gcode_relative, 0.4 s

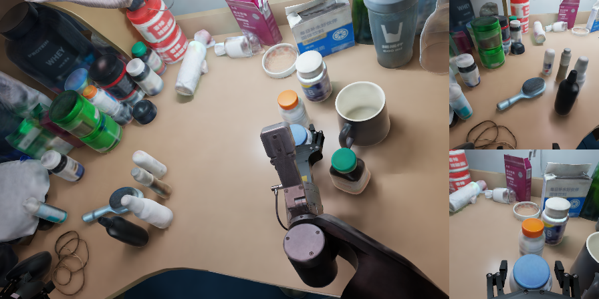R 426 -164 98, 95 -5 -32, -5 -100 0, 68. L 263 414 143, 74 -35 -57, -43 -90 0, 69. Camera 74 -235 706, 51 29 -81, -13 -91 -40

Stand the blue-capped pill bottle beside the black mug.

T1 G91 G1 X-17.7 Y0.9 Z25.2 A0.0 B0.0 C0.0 S69.1
T2 G91 G1 X0.0 Y0.0 Z0.0 A0.0 B0.0 C0.0 S69.4
